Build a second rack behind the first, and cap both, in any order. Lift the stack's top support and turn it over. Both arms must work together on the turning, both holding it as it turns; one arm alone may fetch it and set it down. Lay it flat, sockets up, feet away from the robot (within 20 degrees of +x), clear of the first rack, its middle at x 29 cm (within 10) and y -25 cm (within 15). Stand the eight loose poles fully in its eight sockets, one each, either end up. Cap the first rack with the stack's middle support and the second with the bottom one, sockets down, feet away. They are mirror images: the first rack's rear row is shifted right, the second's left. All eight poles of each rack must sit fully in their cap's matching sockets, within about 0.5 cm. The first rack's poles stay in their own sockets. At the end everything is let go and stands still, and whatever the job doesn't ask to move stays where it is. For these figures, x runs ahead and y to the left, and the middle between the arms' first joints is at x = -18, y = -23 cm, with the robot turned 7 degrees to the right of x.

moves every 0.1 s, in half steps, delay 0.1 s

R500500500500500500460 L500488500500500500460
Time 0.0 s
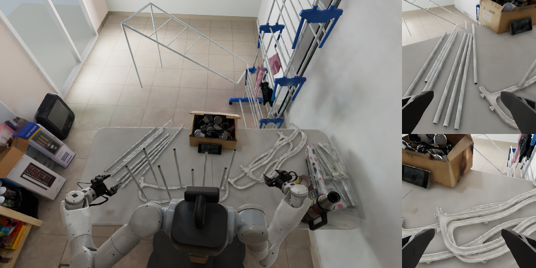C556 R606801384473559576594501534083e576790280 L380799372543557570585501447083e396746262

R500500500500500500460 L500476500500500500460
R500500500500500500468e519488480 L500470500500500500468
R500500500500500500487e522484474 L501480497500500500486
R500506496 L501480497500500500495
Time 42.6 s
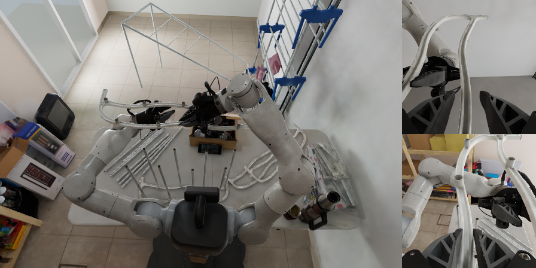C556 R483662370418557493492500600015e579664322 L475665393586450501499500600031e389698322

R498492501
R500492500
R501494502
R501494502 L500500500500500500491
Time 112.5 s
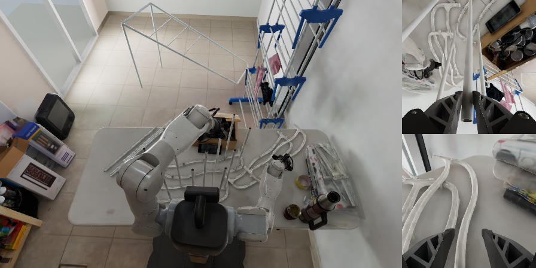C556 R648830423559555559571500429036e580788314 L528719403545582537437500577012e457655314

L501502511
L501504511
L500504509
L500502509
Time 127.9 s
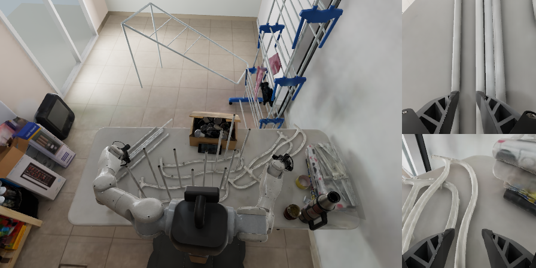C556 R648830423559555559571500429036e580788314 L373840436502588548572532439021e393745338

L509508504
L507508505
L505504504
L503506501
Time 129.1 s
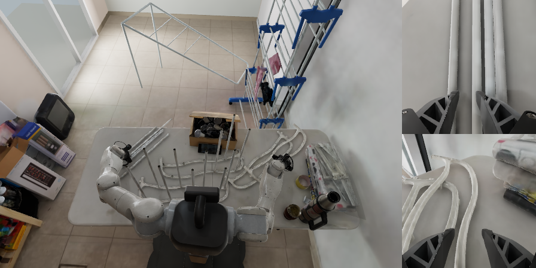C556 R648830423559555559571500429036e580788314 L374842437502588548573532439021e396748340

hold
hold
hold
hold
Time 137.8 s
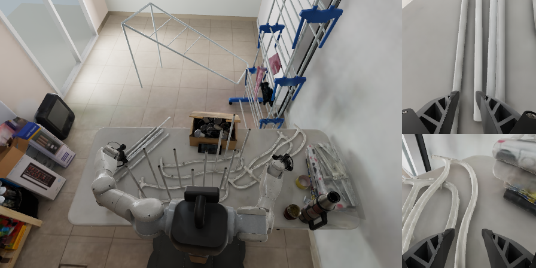C556 R648830423559555559571500429036e580788314 L370838433508588547578524443021e393747336

L503506505
L502508503
L505506504
L502506503
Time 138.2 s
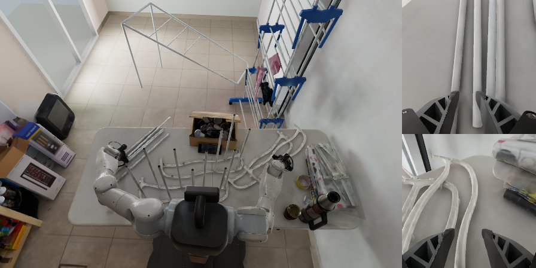C556 R648830423559555559571500429036e580788314 L371839434508588547578524442021e394748338

L503506505
L505506504
L505506504
L503506505
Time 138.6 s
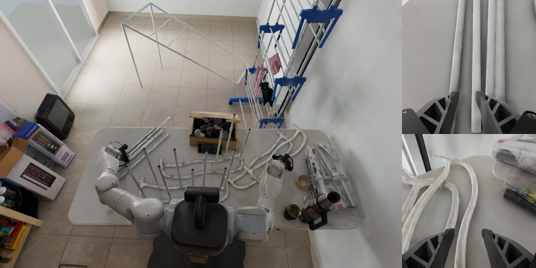C556 R648830423559555559571500429036e580788314 L372840435508588547578524442021e395748339

L504506507501502502500
L503506505
L501508502
L499510498
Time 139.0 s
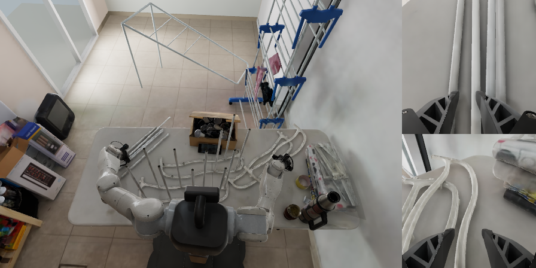C556 R648830423559555559571500429036e580788314 L373841436508587548577525442021e396749340

L499512498
L499512498
L499510498
L499510498
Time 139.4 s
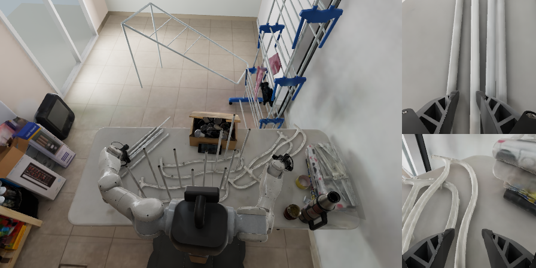C556 R648830423559555559571500429036e580788314 L373843436508587548577525442021e397750341

L501512497
L500514496
L500500500500500500500
L500500500
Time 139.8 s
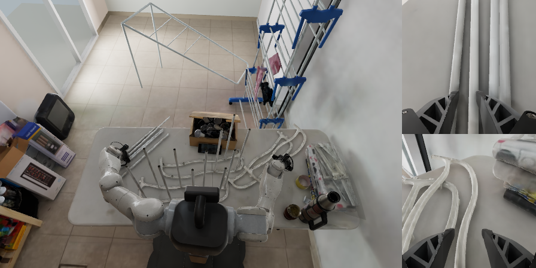C556 R648830423559555559571500429036e580788314 L372843437508587549577525442021e398751342

hold
hold
hold
hold
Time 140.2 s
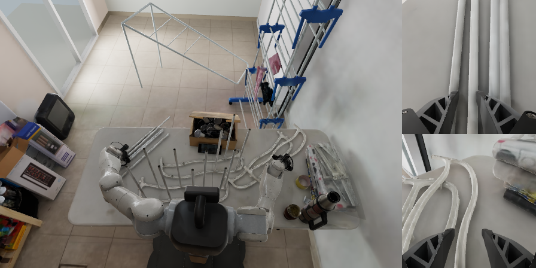C556 R648830423559555559571500429036e580788314 L372843437508587549578525442021e398750341

L501472502
L500444500
L498456501
L506486503
L505500501
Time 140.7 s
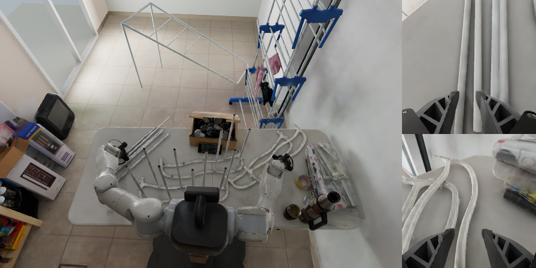C556 R648830423559555559571500429036e580788314 L372836437508587549577525442021e394747339

hold
hold
L497502499
L495504496
L494506494
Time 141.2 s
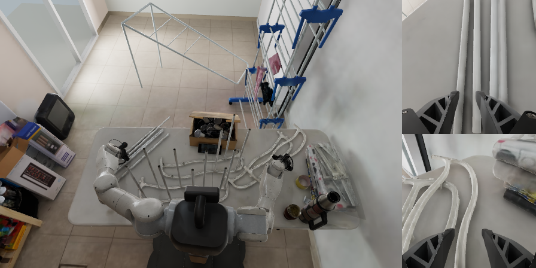C556 R648830423559555559571500429036e580788314 L372836437508587549577525442021e394747339

L493508492
L492506493
L492506493
L494504494
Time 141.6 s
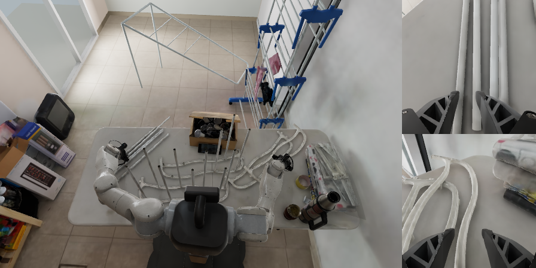C556 R648830423559555559571500429036e580788314 L371837436508587549577526442021e394747338

L496506493
L495506491
L493506492
L492506493497500499500
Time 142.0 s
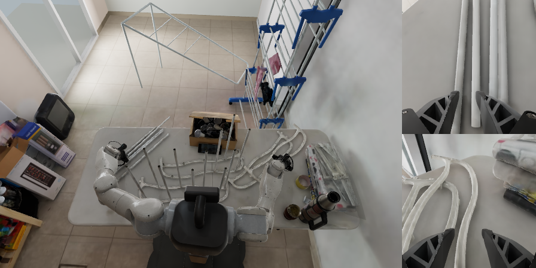C556 R648830423559555559571500429036e580788314 L370838435508587548577525442021e394747338

L492508493
L493506495
L495504496
L496506493
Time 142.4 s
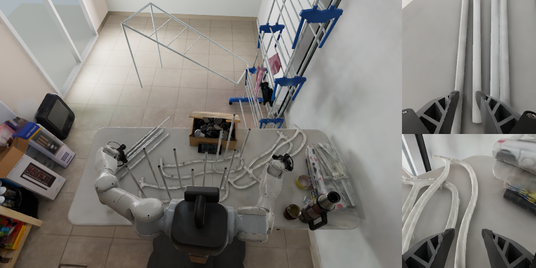C556 R648830423559555559571500429036e580788314 L369839434508588548577525441021e395748339

L495508491
L493508492
L491506492
L493508492500502500500
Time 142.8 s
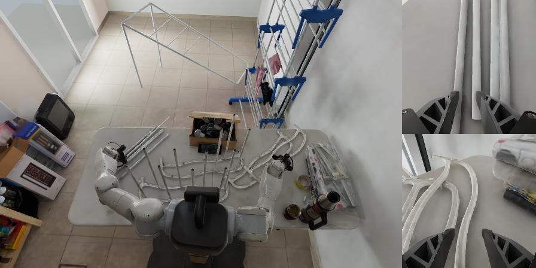C556 R648830423559555559571500429036e580788314 L368840433508588548577525441021e395748338

L495508491
L496508493
L497508495
L498510497
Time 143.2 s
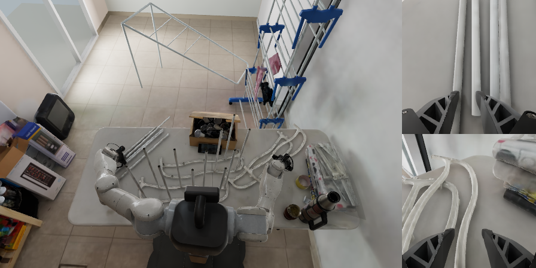C556 R648830423559555559571500429036e580788314 L368841432509587548577525441021e395749338

L501512497
L501512497
L499510498
L499510498
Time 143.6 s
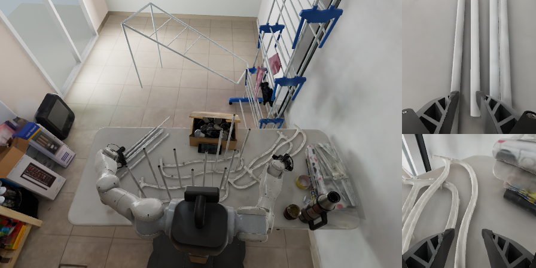C556 R648830423559555559571500429036e580788314 L368843432509587548576525440021e396750339

L500514496
L500500500
L500500500500500500500
L498504501
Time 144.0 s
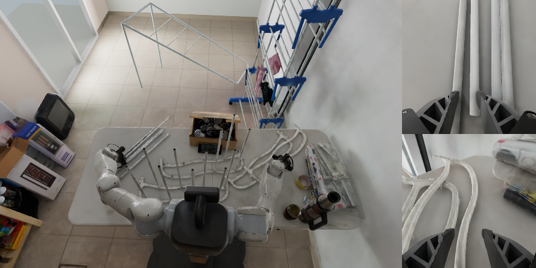C556 R648830423559555559571500429036e580788314 L367843433509587549577525441021e396750339

hold
hold
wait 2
L500472500
L500444500
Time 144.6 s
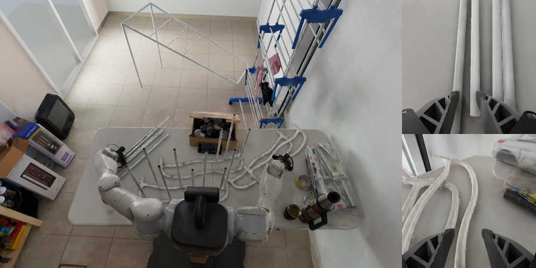C556 R648830423559555559571500429036e580788314 L367842433509587548577525441021e396750339

L499456503
L509488504
L504500500
hold
